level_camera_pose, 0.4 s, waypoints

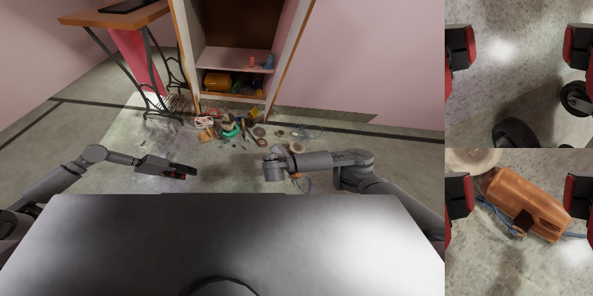R 496 761 390, 67 67 31, 42 1 -91, 106. L -222 774 288, 69 73 6, 73 -68 -6, 106. Base. Camera 931, 0 84 54, 100 0 0
R624690347567567531542501409106 L445693322569573506573432494106 B500500500

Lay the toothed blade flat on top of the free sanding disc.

R624690348 B514513500
